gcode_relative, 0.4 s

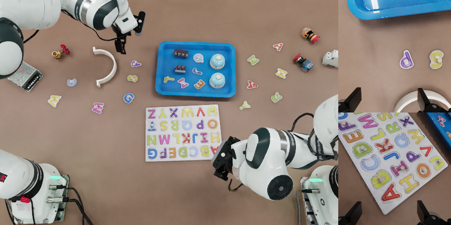R 102 -138 55, 43 26 -86, 83 -49 27, 90. L 557 239 90, -1 1 -100, -99 16 1, 90. Camera -110 23 1043, 35 3 -93, 1 -100 -3

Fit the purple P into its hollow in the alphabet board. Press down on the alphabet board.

T2 G91 G1 X-24.2 Y-16.0 Z-27.1 A-0.7 B0.6 C-7.5 S89.8
